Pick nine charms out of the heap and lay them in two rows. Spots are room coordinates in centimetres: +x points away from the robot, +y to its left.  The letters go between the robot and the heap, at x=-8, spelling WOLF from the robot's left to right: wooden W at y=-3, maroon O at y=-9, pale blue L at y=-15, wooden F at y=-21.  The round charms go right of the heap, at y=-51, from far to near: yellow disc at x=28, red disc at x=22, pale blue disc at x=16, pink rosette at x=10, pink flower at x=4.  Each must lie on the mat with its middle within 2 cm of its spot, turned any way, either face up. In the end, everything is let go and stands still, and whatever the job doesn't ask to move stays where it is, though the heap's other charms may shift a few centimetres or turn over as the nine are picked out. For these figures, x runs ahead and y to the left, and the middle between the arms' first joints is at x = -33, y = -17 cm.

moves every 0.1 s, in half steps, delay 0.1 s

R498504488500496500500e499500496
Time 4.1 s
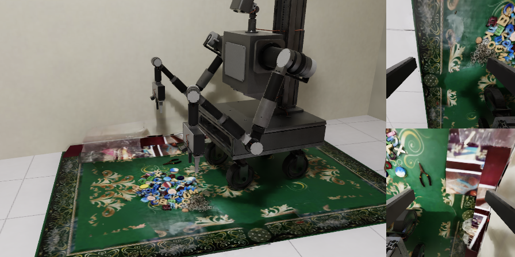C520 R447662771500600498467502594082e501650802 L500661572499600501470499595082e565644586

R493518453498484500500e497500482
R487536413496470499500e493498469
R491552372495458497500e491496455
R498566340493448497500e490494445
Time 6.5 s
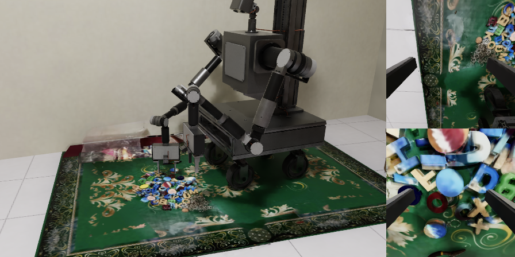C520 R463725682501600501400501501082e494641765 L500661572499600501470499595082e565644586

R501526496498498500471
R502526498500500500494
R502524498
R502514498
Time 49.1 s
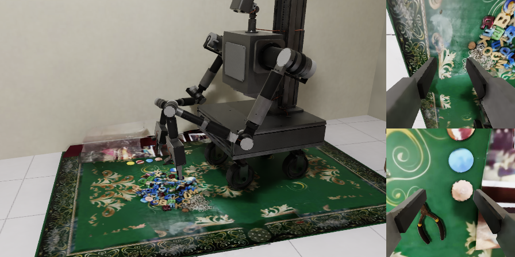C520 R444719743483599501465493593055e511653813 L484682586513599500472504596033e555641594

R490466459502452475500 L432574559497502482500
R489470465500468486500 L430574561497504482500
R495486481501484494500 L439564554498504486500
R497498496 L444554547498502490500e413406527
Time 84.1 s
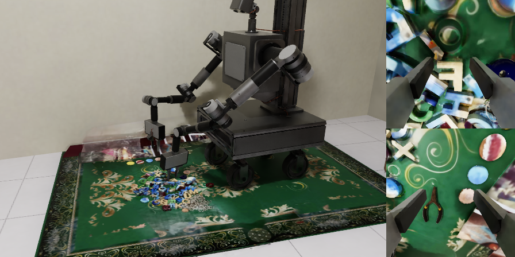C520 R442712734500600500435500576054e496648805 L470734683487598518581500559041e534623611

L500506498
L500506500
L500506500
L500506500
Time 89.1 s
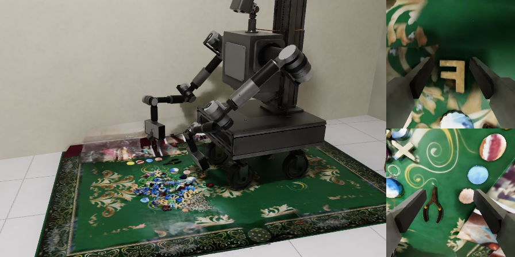C520 R442712734500600500435500576054e496648805 L517733697533590530546512412042e535624609

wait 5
L500478498
L497458496498498500500
L485462456482476501511
L471472415465454499511
L470482408460444500500
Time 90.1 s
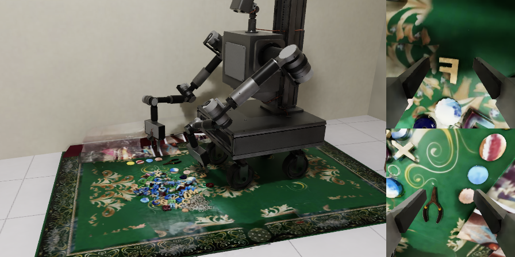C520 R442712734500600500435500576054e496648805 L516727693530592525558504418051e533621603

L470492411458438504500
L475496417459438508500
L476494421461436510500
L476494421464436514500
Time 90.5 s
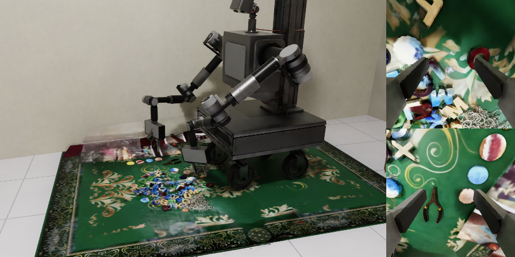C520 R442712734500600500435500576054e496648805 L510725673519598506589485458053e531616595

L473494419464436516500
L473498413468438519500
L472502411473442520500
L482518438482462513500
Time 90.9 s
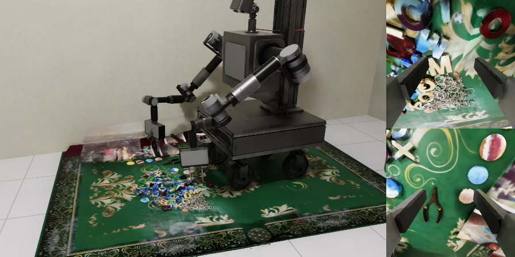C520 R442712734500600500435500576054e496648805 L504724655508599487599493509053e531614591

L492532471491482507500
L496530488497492505500
L499526496
L502514500
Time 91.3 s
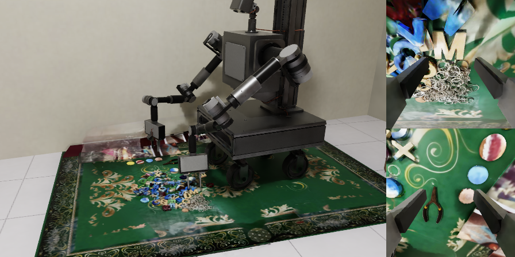C520 R442712734500600500435500576054e496648805 L502729647505598481597500523053e533616591

hold
hold
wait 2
L496506501500504500500
L492514503
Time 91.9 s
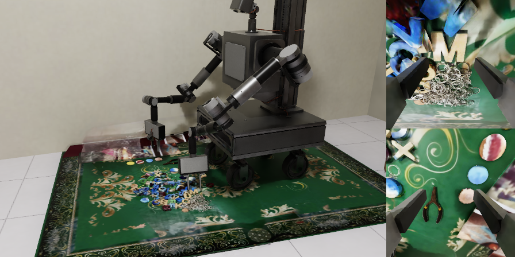C520 R442712734500600500435500576054e496648805 L502731647505598481597500523053e533617591

L496510503500502500500
L500510502
L500516500
L502512500
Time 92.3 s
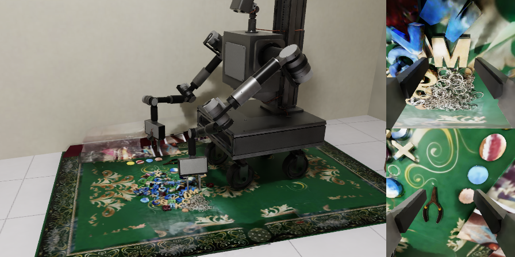C520 R442712734500600500435500576054e496648805 L501733648504598481598500521053e533618593

L502508500
L500506500
L500506500
L500506500
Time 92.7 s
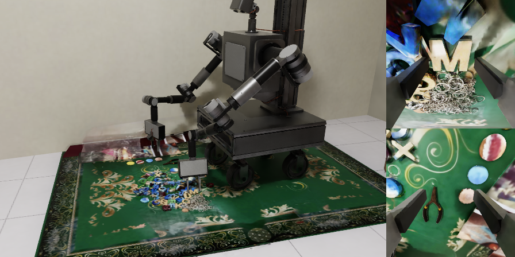C520 R442712734500600500435500576054e496648805 L501735648504598481598500521053e534619594

L500506500
L500506500
L500500500
L500500500
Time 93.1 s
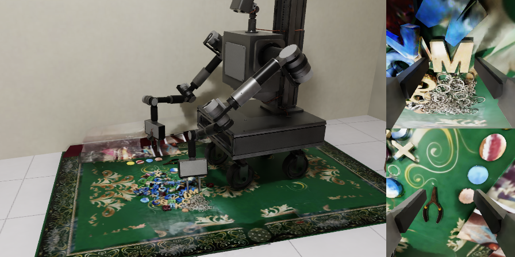C520 R442712734500600500435500576054e496648805 L501735648504598480598500522052e534619594

hold
hold
L500500500
L502498500
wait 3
L496500499500500500508
L491500497500500500508
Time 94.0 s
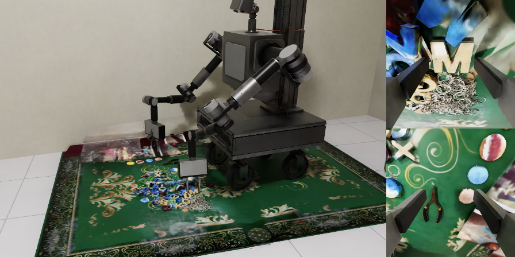C520 R442712734500600500435500576054e496648805 L501735648504598481598500521055e534619594

L492500499500500500510
L491502497500500500509
L493492497
L498482498
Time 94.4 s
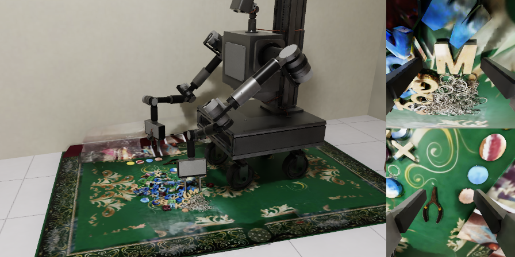C520 R442712734500600500435500576054e496648805 L500735648505598481598500521068e534619595

L507488503500500500484
L513498506500500500484
L509500503
hold
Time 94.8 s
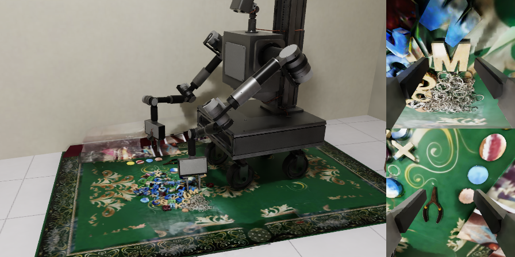C520 R442712734500600500435500576054e496648805 L501734649504598481598499521052e533619594

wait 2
L500504498
L499506496
L499506496
L502506500
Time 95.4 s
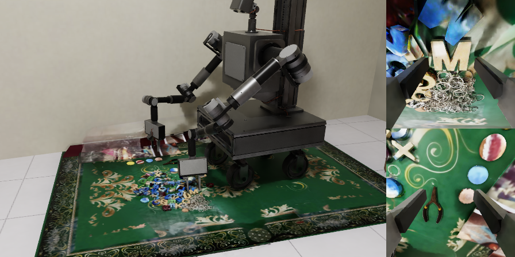C520 R442712734500600500435500576054e496648805 L501734648504598481598500521052e534619594

L500506500
L500506500
L500506500
L502506500
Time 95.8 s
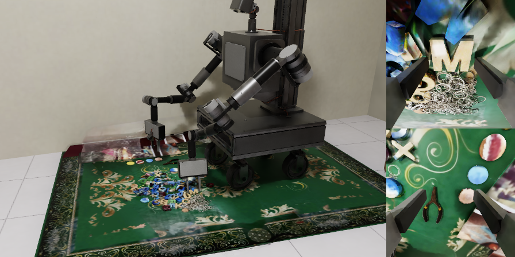C520 R442712734500600500435500576054e496648805 L501735647505598481598500522052e534619594

L502504500
L500504500
hold
hold
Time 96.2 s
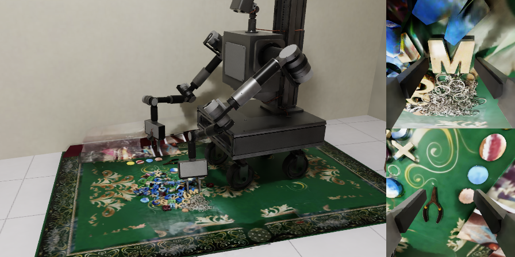C520 R442712734500600500435500576054e496648805 L501736647505598481598500522052e534620594

hold
hold
L500500500500498500477
L500500500500498500477
L500500500500500500489
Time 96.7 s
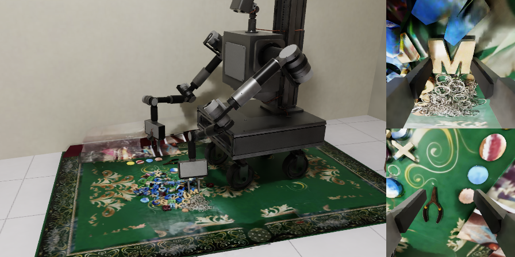C520 R442712734500600500435500576054e496648805 L501736647505598481598500522042e534620594

L500500500500500500489
L500500500500500500489
L500488502
L500476500
L500466500
L498460500
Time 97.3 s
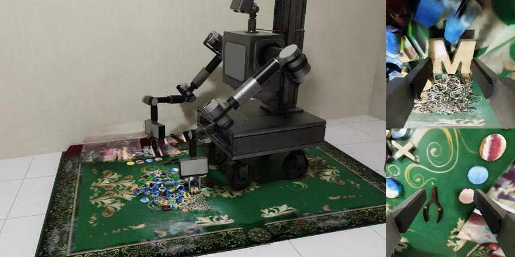C520 R442712734500600500435500576054e496648805 L502733648505598481598499521042e534619593

L498470500
L498478498
L498488498
hold
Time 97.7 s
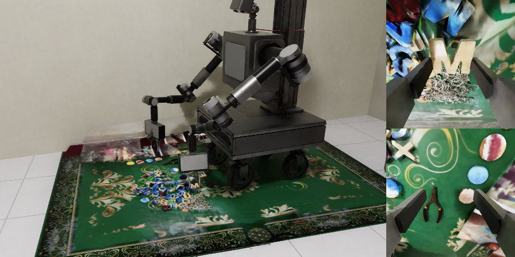C520 R442712734500600500435500576054e496648805 L502728648505598481598499521042e532616591

hold
hold
L521500505502486498507
L544498508503470495500
L558496509503450493500
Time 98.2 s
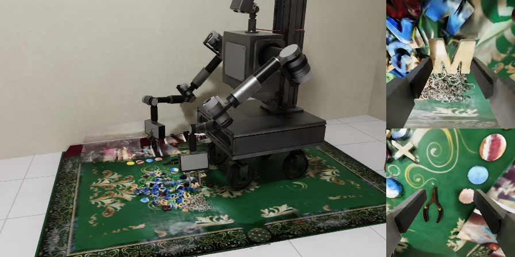C520 R442712734500600500435500576054e496648805 L504727648507598482596499529042e533616589

L569496512502432490500
L567498512502428488500
L564498510500430486500
L567504512496430484500e526520484
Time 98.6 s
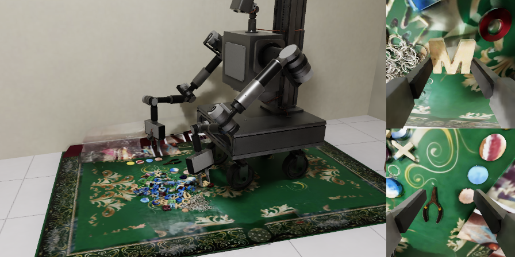C520 R442712734500600500435500576054e496648805 L518726651522597491569491572042e539622585

L571510513491430483500e528520486
L545526505494452487500
L518542501497474492500
L506534499497488496500
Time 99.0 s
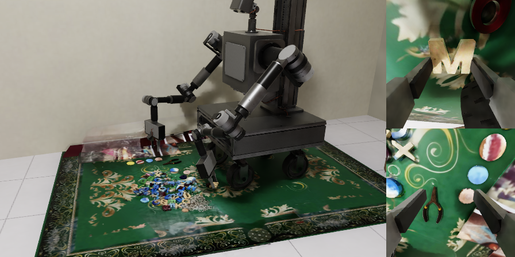C520 R442712734500600500435500576054e496648805 L529730652535594498531490594042e545626583

L504524499
L502512502500500500514
L502502502500500500511
hold
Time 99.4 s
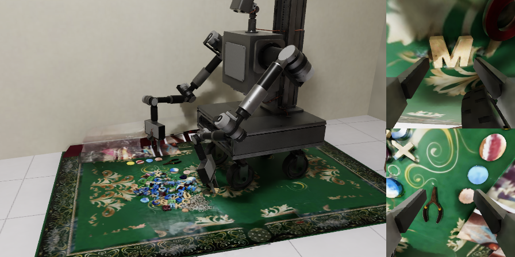C520 R442712734500600500435500576054e496648805 L530734652536593499528490596052e546629585

hold
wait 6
L498482500
L498462500
L463460510501500508465
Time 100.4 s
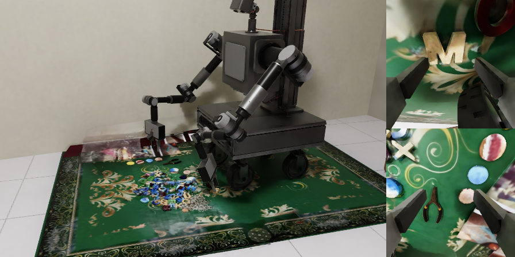C520 R442712734500600500435500576054e496648805 L531732653536593500528490595053e546628585

L430462517500500514465
L404476523501500522491
L387488529502500528500
L385490532501500530500
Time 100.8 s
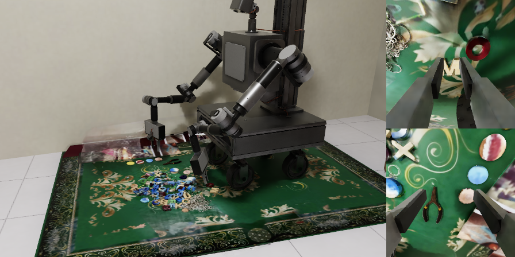C520 R442712734500600500435500576054e496648805 L515726657524597500529493595017e541624586

L387492531501500530500e467476533
L403500525501500522500e471480535
L414506521501502518500
L449518514500500510500
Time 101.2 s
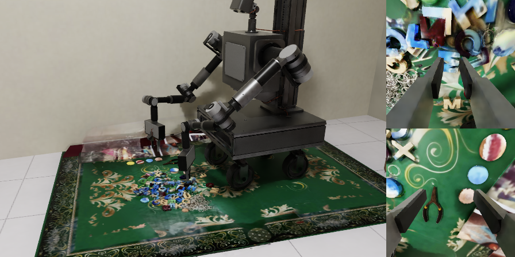C520 R442712734500600500435500576054e496648805 L492725663504600501530498595017e536621593

L483528507499500504500
L492526501
L502522500
L502512500
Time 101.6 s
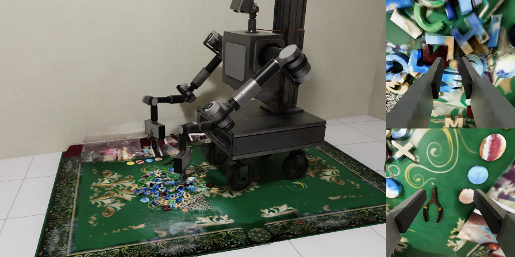C520 R442712734500600500435500576054e496648805 L486730664500600500530500595017e535622598

hold
hold
hold
L500506500
L500514498500504500500
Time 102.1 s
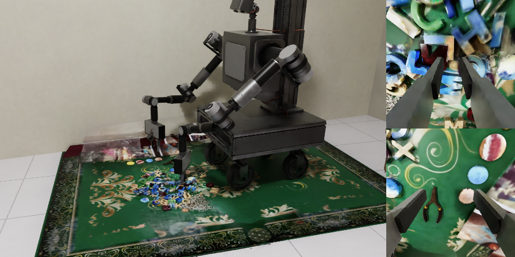C520 R442712734500600500435500576054e496648805 L486731664500600500530500595017e535622598

L500518498
L500518500
L500512502
L500506500
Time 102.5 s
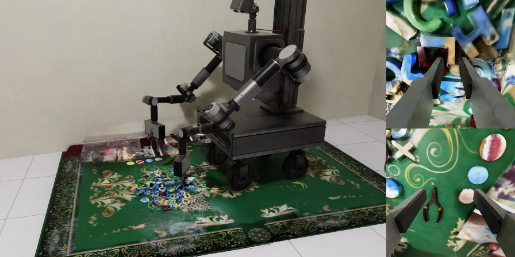C520 R442712734500600500435500576054e496648805 L486734664500600500531500595017e536623600

L500506500
L502506500
L502506500
L500506500
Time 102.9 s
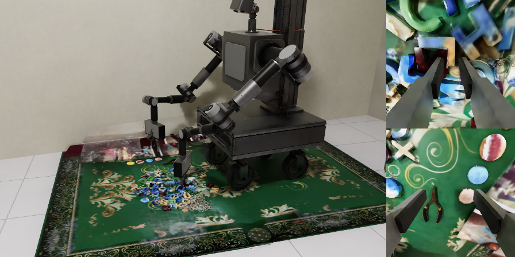C520 R442712734500600500435500576054e496648805 L486736664500600500532500595017e536624600

L500506500
L500500500
L500500500
hold
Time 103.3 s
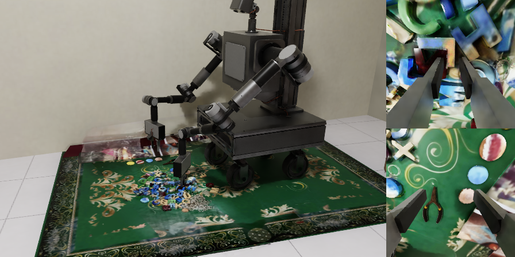C520 R442712734500600500435500576054e496648805 L486736664499600500533500595017e536624601

L502500500
L502498500
hold
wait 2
L500500502500500500506
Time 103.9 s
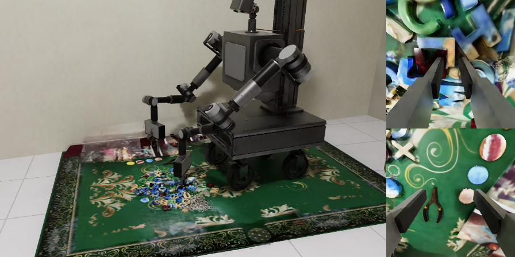C520 R442712734500600500435500576054e496648805 L486736664499600501532500595017e536624601

L503500506500500500506
L503502508500500500508
L503502508500500500507
L503492504
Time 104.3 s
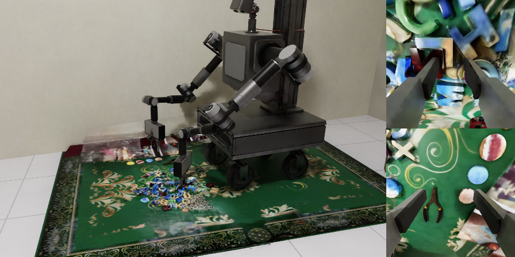C520 R442712734500600500435500576054e496648805 L486736665499600500532500595029e536624601

L502484500
L497488496500500500488
L494496489500500500488
L497500492
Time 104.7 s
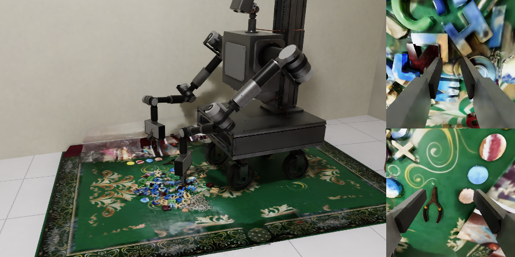C520 R442712734500600500435500576054e496648805 L487734665500600501532499595019e536624600

hold
hold
hold
L498504498
L496506499
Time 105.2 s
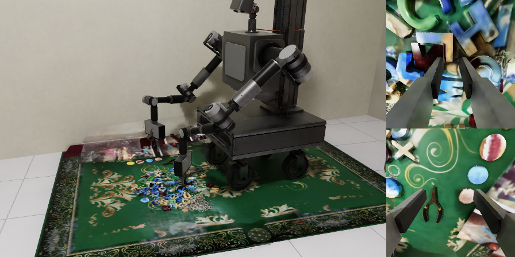C520 R442712734500600500435500576054e496648805 L487735664500600500532500595018e536623600

L498506500
L500506500
L500506500
L500506500
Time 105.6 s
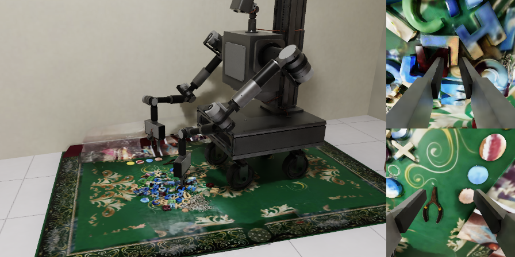C520 R442712734500600500435500576054e496648805 L486736663500600500532500595018e536624600

L500506502
L502506502
L500500500
L500500500
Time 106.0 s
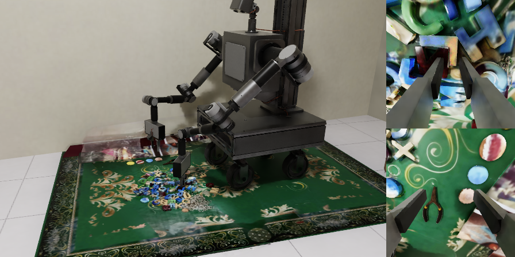C520 R442712734500600500435500576054e496648805 L485736664499600500532500595018e536624601

L502500500
hold
hold
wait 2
L499502494500500500512
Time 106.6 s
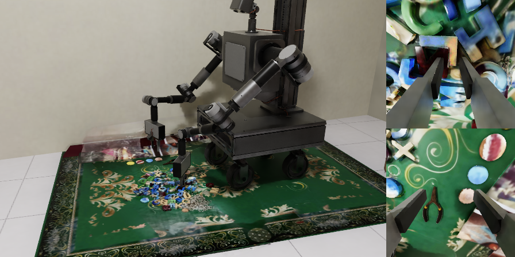C520 R442712734500600500435500576054e496648805 L485736664499600500532500595018e536624601

L496502488500500500512
L496500486500500500516
L496500484500500500513
L497494490
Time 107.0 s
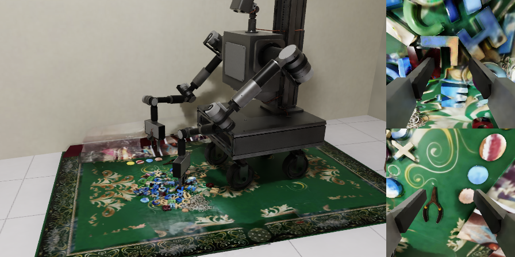C520 R442712734500600500435500576054e496648805 L485736663499600502532499595041e536623600

L499484496
L504488512500500500476
L508498525500502500476
L507500517500502500495
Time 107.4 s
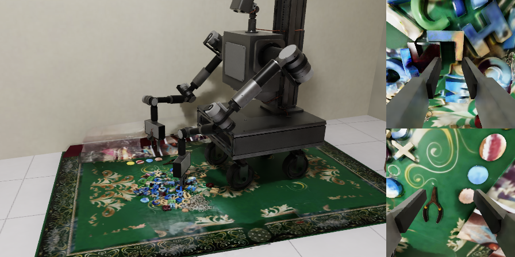C520 R442712734500600500435500576054e496648805 L485734662500600501533499595021e536623598

L501500506
hold
hold
hold
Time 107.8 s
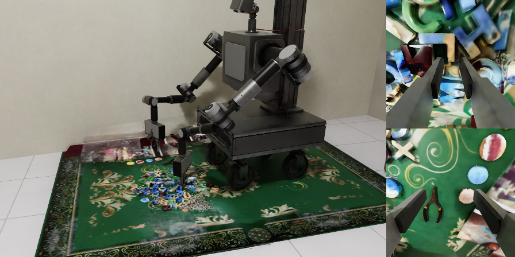C520 R442712734500600500435500576054e496648805 L486734664500600501533499594018e536623600

hold
L498502500
L496506501
L500506502
L502506502
L500506500
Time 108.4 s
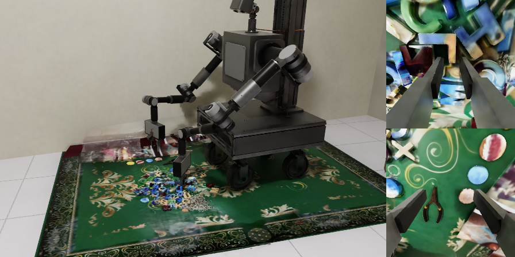C520 R442712734500600500435500576054e496648805 L486735664500600501533500595018e536623601

L500506500
L500506500
L500506500
L500504500
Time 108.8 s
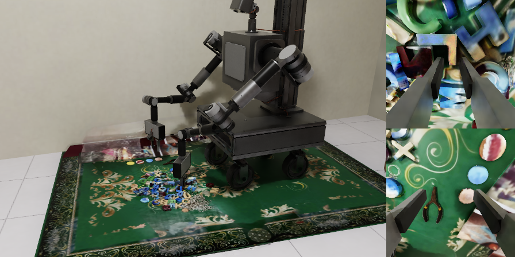C520 R442712734500600500435500576054e496648805 L485737664500600501533500595018e536624601

L500504500
hold
hold
hold
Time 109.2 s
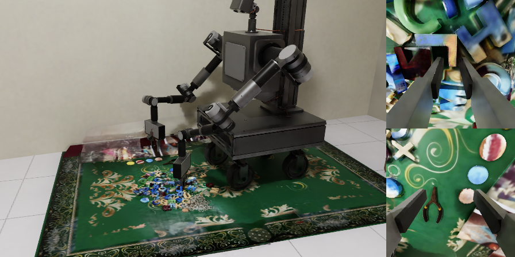C520 R442712734500600500435500576054e496648805 L485737664500600501533500595018e536624602

hold
L500500500500498500482
L500498500500498500482
L502500500500500500494
L500500500500500500494
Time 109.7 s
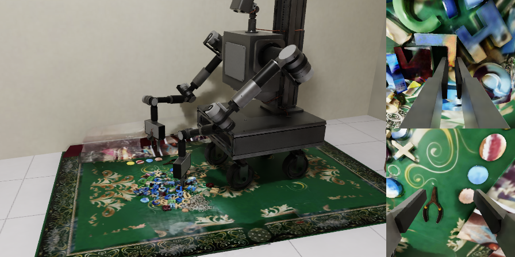C520 R442712734500600500435500576054e496648805 L485737664500600501532500595006e536624602

L500500500500500500494
L500488500
L500474500
L500466502
L498460498
